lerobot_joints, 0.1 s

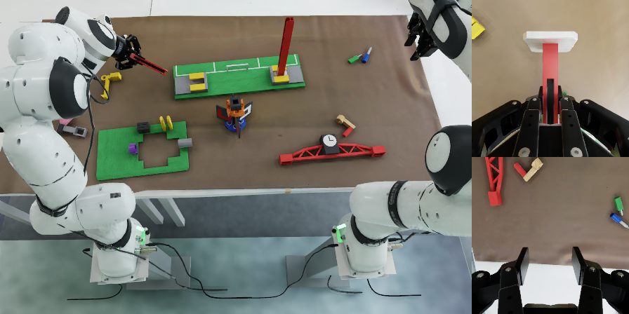R joints -3 -20 -9 -119 -3 100 -104, 444 -509 318, 0 0 -100, 100 7 0, 53. L joints 7 12 -9 -123 -43 145 -20, 626 373 88, 29 -39 -87, 75 -48 46, 19. Camera -249 16 1089, 42 0 -91, -2 -100 -1
{"right_j1.pos": -3.0, "right_j2.pos": -20.0, "right_j3.pos": -9.1, "right_j4.pos": -118.9, "right_j5.pos": -2.9, "right_j6.pos": 99.9, "right_j7.pos": -104.2, "right_grip.pos": 60, "left_j1.pos": 6.9, "left_j2.pos": 11.9, "left_j3.pos": -9.1, "left_j4.pos": -122.9, "left_j5.pos": -42.9, "left_j6.pos": 145.3, "left_j7.pos": -19.9, "left_grip.pos": 22}

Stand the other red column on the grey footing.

{"right_j1.pos": -3.0, "right_j2.pos": -20.0, "right_j3.pos": -9.1, "right_j4.pos": -118.9, "right_j5.pos": -2.9, "right_j6.pos": 99.8, "right_j7.pos": -104.2, "right_grip.pos": 61, "left_j1.pos": 9.4, "left_j2.pos": 9.5, "left_j3.pos": -10.7, "left_j4.pos": -123.8, "left_j5.pos": -58.5, "left_j6.pos": 132.6, "left_j7.pos": -23.6, "left_grip.pos": 0}
